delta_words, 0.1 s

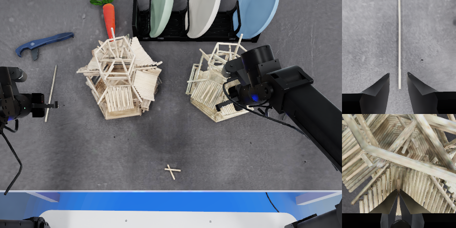R 185 728 358, -16 92 35, 91 0 40, 3. L -354 763 352, 1 87 49, 100 0 -1, 21. Camera 848, 2 92 39, 100 -2 0

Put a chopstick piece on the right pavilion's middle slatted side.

R down 2 near 3 open 15 L right 0 tipaway 0 open 1
